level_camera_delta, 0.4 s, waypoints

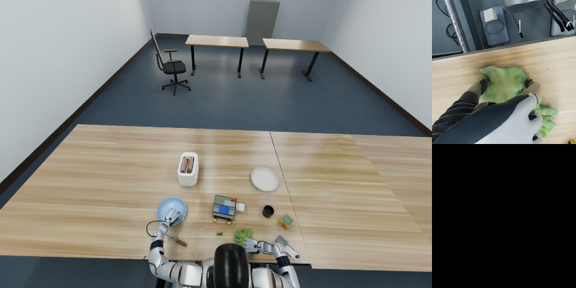R 227 1134 187, 2 100 -1, -98 2 19, 51, tips 11 67 137, 11 133 135, -5 80 89, -20 82 88, -33 86 82. L -232 1118 370, -9 96 25, 49 -17 85, 32, tips -5 77 133, -6 123 132, 7 81 87, 20 83 85, 34 87 79. Camera 1147, 2 74 68, 100 -3 0

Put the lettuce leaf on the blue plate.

R501500500500500500509t500499500i501503500 L500500500500500500483i500500500
